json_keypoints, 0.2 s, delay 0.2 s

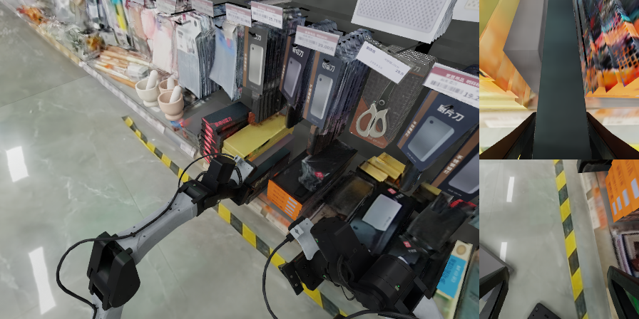R 161 -202 270, 52 35 -78, 56 -83 0, 98. L 436 -109 203, 51 -61 -61, -76 -65 0, 45. Camera -77 -56 886, 68 -4 -73, -8 -100 -2
{"right": {"points": [98.7, -244.5, 363.6, 127.8, -153.3, 270.2, 193.6, -251.5, 269.7]}, "left": {"points": [374.5, -35.6, 275.9, 411.0, -129.6, 203.2, 460.6, -87.7, 202.9]}}

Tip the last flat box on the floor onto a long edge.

{"right": {"points": [98.6, -244.6, 363.7, 127.8, -153.4, 270.3, 193.7, -251.5, 269.9]}, "left": {"points": [375.4, -35.5, 273.4, 411.6, -129.2, 200.1, 461.2, -87.2, 199.8]}}
